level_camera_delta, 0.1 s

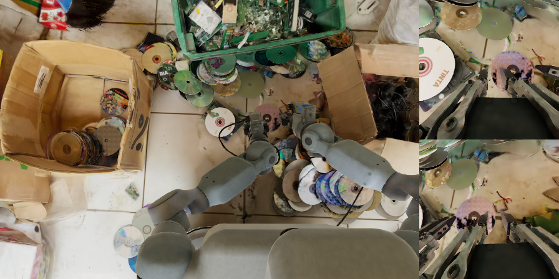R 287 1315 344, -18 85 49, 98 14 11, 28. L 170 1318 324, 3 79 61, 98 -13 12, 25. Camera 1347, -1 98 18, 100 1 0

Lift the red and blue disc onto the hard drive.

R499515490499500500499 L500511498500500500499
